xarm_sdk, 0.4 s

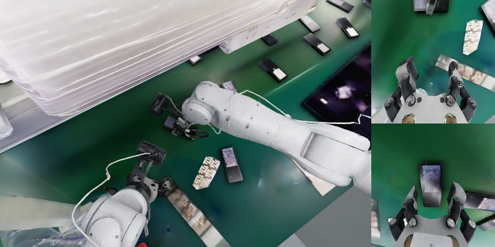R 575 -23 18, 29 18 -94, 53 -85 0, 79. L 442 141 101, 36 -44 -82, -82 -57 -6, 77. Camera 294 127 753, 34 -22 -92, -53 -85 0
right.set_servo_cartesian([575.4, -23.3, 18.3, -179.8, -20.0, 31.7])
right.set_gripper_position(556)
left.set_servo_cartesian([442.5, 140.8, 100.7, -175.9, -34.7, -57.6])
left.set_gripper_position(547)

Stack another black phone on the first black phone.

right.set_servo_cartesian([574.7, -21.2, 12.5, -179.7, -20.0, 32.0])
right.set_gripper_position(549)
left.set_servo_cartesian([442.4, 140.5, 100.7, -176.0, -34.7, -57.5])
left.set_gripper_position(553)
